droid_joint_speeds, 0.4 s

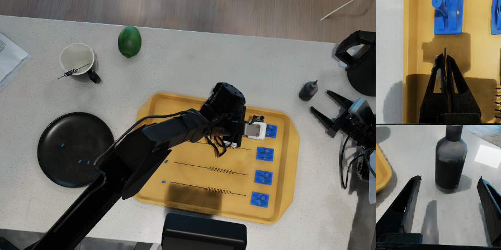R joints -8 157 -87 -72 61 -11, 552 -265 45, 57 80 -18, 81 -58 0, 59. L joints -37 154 -124 12 -8 59, 458 -83 34, 27 -59 -76, -95 -3 -32, 2. Camera 144 24 1118, 26 4 -96, 17 -99 0

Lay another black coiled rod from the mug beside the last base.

[0.00, 0.00, 0.00, 0.00, 0.00, 0.00, 0.41, 0.01, 0.11, -0.16, 0.06, -0.01, 0.01, 1.00]
